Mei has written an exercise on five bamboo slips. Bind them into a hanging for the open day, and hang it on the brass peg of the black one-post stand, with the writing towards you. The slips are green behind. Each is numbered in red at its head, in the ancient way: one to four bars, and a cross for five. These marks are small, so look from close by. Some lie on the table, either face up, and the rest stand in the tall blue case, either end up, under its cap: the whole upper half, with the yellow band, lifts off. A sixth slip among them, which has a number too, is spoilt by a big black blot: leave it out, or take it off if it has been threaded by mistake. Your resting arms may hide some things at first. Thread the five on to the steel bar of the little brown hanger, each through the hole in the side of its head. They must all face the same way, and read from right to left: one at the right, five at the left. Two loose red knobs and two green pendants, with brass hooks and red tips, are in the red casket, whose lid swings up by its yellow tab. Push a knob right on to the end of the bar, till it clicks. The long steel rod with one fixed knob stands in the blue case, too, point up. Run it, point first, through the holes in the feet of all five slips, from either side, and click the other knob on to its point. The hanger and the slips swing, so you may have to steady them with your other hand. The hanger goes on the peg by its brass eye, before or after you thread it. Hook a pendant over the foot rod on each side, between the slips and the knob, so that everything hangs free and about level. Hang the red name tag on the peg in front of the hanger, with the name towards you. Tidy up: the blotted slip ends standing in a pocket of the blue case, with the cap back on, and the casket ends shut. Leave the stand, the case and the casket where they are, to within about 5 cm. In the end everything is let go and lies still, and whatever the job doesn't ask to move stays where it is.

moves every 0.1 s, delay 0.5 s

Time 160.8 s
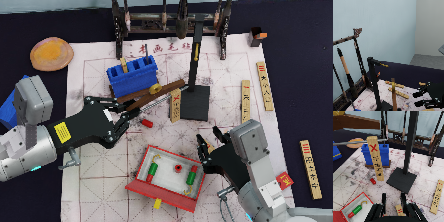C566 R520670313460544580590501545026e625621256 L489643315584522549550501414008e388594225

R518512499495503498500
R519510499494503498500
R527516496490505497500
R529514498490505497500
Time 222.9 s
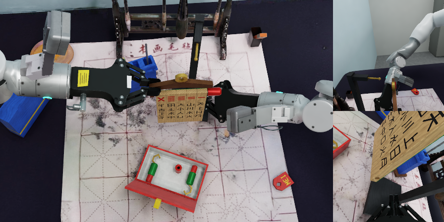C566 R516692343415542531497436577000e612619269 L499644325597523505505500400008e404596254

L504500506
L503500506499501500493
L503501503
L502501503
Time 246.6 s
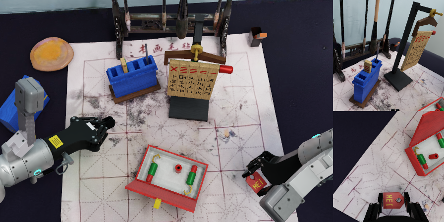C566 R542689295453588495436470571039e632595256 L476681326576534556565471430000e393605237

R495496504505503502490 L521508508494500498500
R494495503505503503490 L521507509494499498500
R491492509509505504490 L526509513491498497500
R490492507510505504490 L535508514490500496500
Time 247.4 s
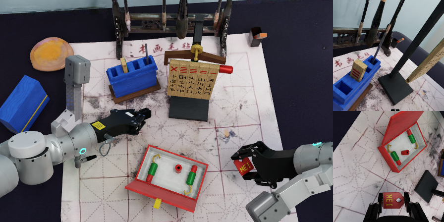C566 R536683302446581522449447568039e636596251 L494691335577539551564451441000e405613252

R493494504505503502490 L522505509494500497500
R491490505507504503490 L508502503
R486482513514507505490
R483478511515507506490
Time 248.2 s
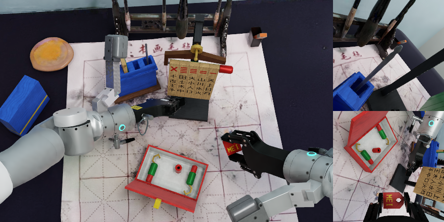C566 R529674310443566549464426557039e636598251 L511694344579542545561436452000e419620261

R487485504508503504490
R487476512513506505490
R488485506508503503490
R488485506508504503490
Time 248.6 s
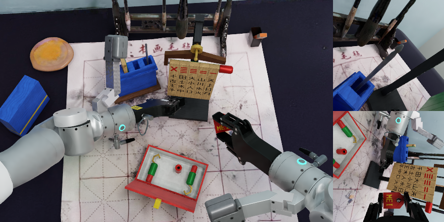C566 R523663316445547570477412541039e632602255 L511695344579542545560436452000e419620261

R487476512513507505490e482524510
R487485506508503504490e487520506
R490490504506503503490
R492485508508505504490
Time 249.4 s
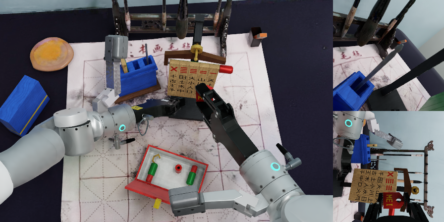C566 R514646323452517586492401515039e622614263 L511695343579542545560436452000e419620261

R498496507502501501490
R498496506502501501490
R498496506502501501490
R498497506502501501490
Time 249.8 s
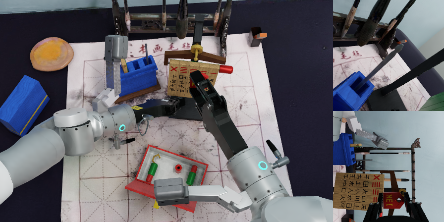C566 R511641326456506590497400505039e617619265 L511695343579542545560436452000e419620261

R498497506502502501490e496509499
R499499503e498507498
hold
hold
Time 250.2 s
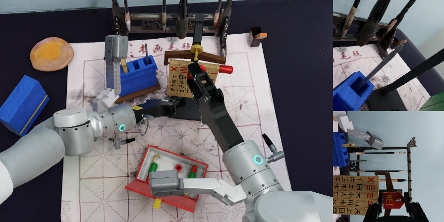C566 R510639329457502590499400502039e615620266 L511695343579542545560436452000e419620261

hold
L505503503
R500502500 L509504505
L511504504
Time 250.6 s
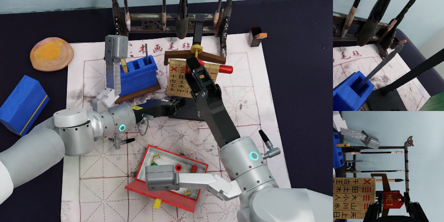C566 R509637330459500591500400500039e614622266 L511695343579542545560436452000e419621261

L507503504
L505504503
L504505503
L504505502
L502506501
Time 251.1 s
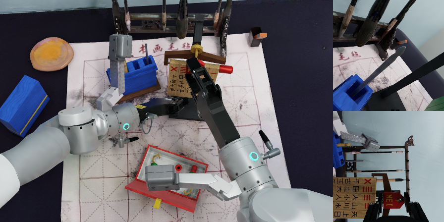C566 R509638330459500591500400500039e614622266 L514696345579542545560436452000e421621262

L501506501
Re502504496 L500504500
Re502504496 L499503499
L498503499
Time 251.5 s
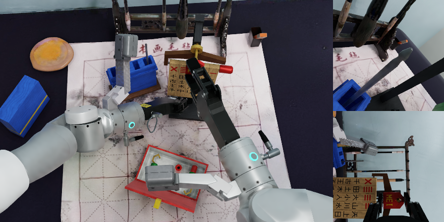C566 R509638330459500591500400500039e614622266 L516697346579542544560436452000e424623263

L499503499
L499503499
L498503499
L498503499
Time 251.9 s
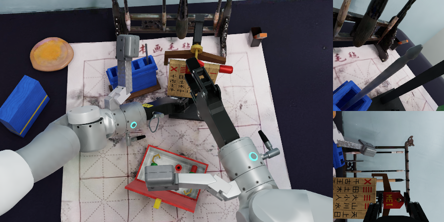C566 R509638330459500591500400500039e614623265 L517698347580541545560436452000e425624263

L499503499
L499503499
L498503499
L498503499
L499503499
L499503499
L498503499
L498503499
R501500503 L499503499
R502499506 L499503499
R502499507 L498503499
R501498508 L498503499
R501499505 L499503499
R501499505 L499503499
R501500507 L498503499
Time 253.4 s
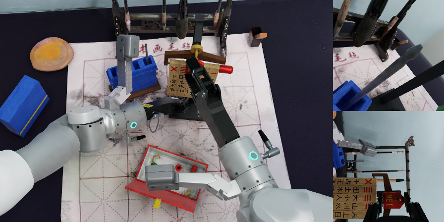C566 R509638331459500591500400500039e614623265 L517698347580541545560436452000e425624263

R501499506 L498503499
R501498502e501503497 L499503499
Re501504497 L499503499
L498503499
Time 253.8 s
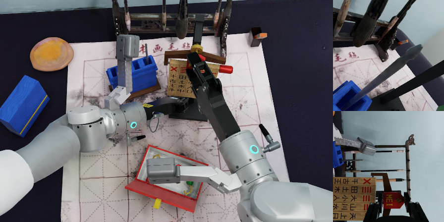C566 R510638333459500591500400500039e615623265 L517698347580541545560436452000e425624263

L498503499
L499503499
L499503499
L498503499
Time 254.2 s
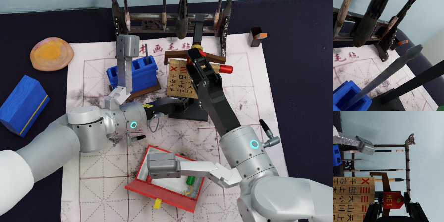C566 R510638335459500591500400500039e615623265 L517698347580541545560436452000e425624263

L498503499
L499503499
L499503499
L498503499
L498503499
L499503499
R499502501 L499503499
R499503501 L498503499
R500502501 L498503499
L499503499
L499503499
L498503499
L498503499
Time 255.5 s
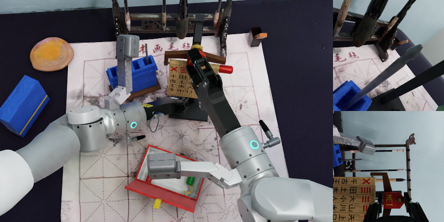C566 R510638335459500591500400500039e615624265 L517698347580541545560436452000e425624263

L499503499
L499503499
L498503499
L498503499
L499503499
L499503499
L498503499
L498503499
L499503499
L499503499
R500500500500500500514 L491496494
R500500500500500500512 L483488490500499502500
R500500500500500500510 L479481484503500506518
L482478478505502509518
L485479475504502508514
R504501487500499501500 L485478476505501509500
R510501475 L485477475506502511500
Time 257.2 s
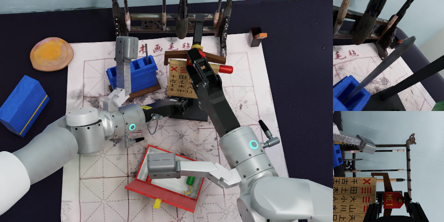C566 R510638335459500591500400500044e615624265 L515697345579542544560436453000e422622262

R512503473498499501500 L488478478505502510500
R509507478495496506500e520508474 L485476488506502512500
R508510481493493511500e524509467 L480472495507503515500e484481487
R511513486492493510500 L481471512507502513500e491484493
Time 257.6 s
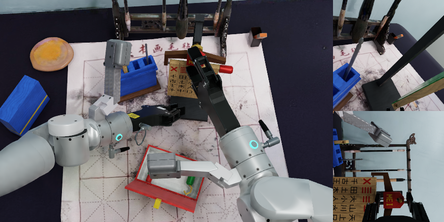C566 R510638334459499591500400500050e615624264 L508690336574549546567446449017e411614257

R510511490493494509500 L484474525507501510500
R508508493494496508500 L486480527506501509500
R507508492495496507477 L488482529505501508500
R506507491495495508477 L488483532505501508500
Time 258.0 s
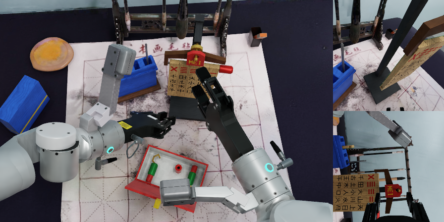C566 R513639324453500589507400504050e622626257 L502682328565559547574463443018e403605253

R507509491494495508485 L488482533505501508500
R507508492494495508500 L487483532504501508500
R507508492494495508500 L487482533504501509500
R507508493495495507500 L487483532505501508500
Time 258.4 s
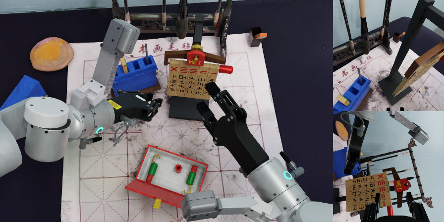C566 R516643320445502584520403515046e629625248 L495674336557565550577479439018e402599252

R507510491494494509500 L493489519503501504500e505499505
R508512489492493511500 L497497506e501503501
R510514488491492511500
R510513487492492512500
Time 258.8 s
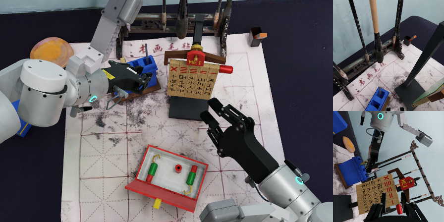C566 R517646316438502578530408526027e633623243 L490668348550569552577492437018e406595256

R509512489493494511500
R507512491493495508500
R506510493494495506500
R504506496497497503500
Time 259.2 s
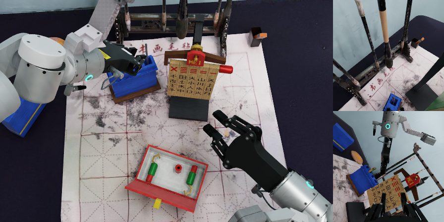C566 R519649311429499571540417539027e637620239 L487664354547570554577498436018e408593258

R503505497498498503500
R502504495497497505500
R504506495496497505500
R503506495497497504500
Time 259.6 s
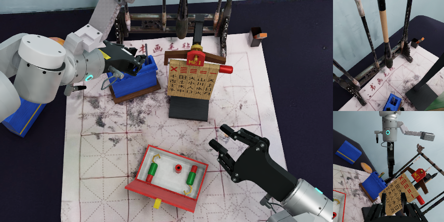C566 R522653306423495563547429552027e638619236 L487664354547570554577498436018e408594258

R503506495497497504500
R502504497498498503500
R501502499
hold
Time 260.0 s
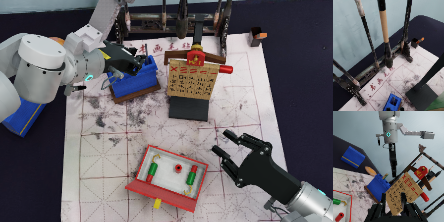C566 R523655304420493560549434557027e639618235 L487664354547570554577498436018e408594258

hold
hold
L503505505501500501500
L506509509
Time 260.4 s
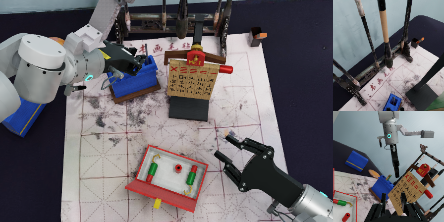C566 R524656303419491558550438561027e639619235 L487664354547570554577498436018e408594259

L508510508
L507509506
L505507504500501501500
L505506504
L504506504
L505506503
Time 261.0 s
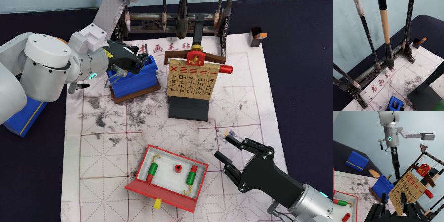C566 R524657303419491557550438561027e639619235 L488666357546570555577499436018e410594260

L505506503
L504504503
L502502501
hold
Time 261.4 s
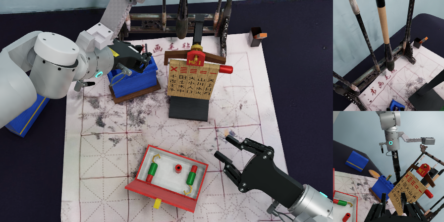C566 R524657303419491557550438561027e639619235 L490669359546570554577500436018e413596262

L501501500500500500482
L501501500500500500482
L501500500500500500492
hold
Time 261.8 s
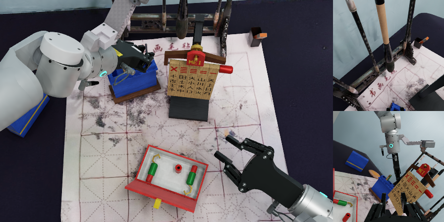C566 R524657303419491557550438561027e639619235 L491671360546570554577500436018e415597264

hold
hold
hold
hold
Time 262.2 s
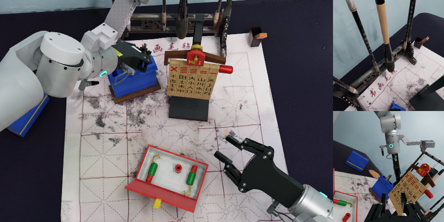C566 R524657303419491557550438561027e639619235 L491671360545571554577500436004e415597264

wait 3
L501486500
R500501500 L501470500
R500501500 L500472502
R500500500 L499471502
L499467500
L499465503
L499465503
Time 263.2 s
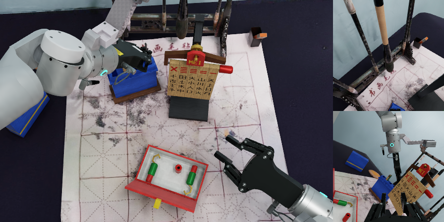C566 R524657303419491557550438561027e639619235 L492668359545571554577499436004e415595264

L499463501e496492496
L499465502e496494496
L493480489502501493497
L486492474502503486497
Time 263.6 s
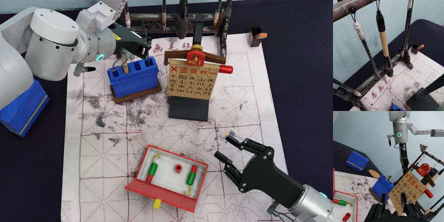C566 R524657303419491558550439561027e639619235 L492657359546571554577499436004e413590262

L484500479500502490497
L486500478500502490497
L487496471501503485497
L485500479500501490497
